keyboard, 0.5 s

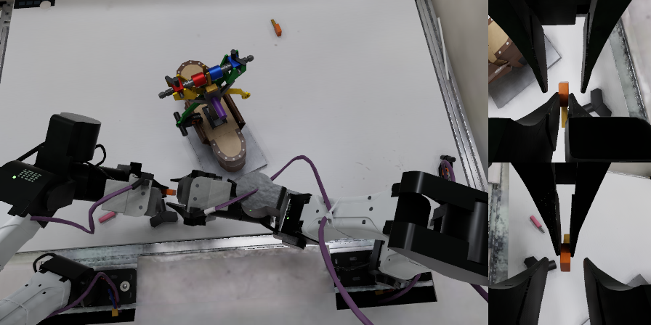R -142 668 177, -98 10 18, 15 -26 95, 40. L -161 659 177, 80 60 3, -16 26 -95, 11. Camera 804, -1 94 33, 100 1 0

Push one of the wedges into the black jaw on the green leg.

R> f1 L> x11
